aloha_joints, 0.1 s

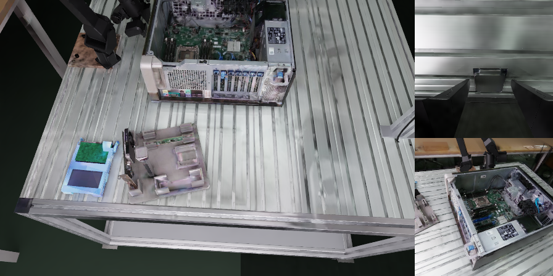R joints 108 71 27 -39 19 -112, -3 191 15, 27 21 -94, -63 78 0, 61. Camera 710 -277 749, -31 34 -89, 74 67 0
[1.891, 1.243, 0.478, -0.684, 0.329, -1.953, 0.71]

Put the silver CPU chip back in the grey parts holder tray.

[1.892, 1.242, 0.478, -0.684, 0.329, -1.953, 0.71]
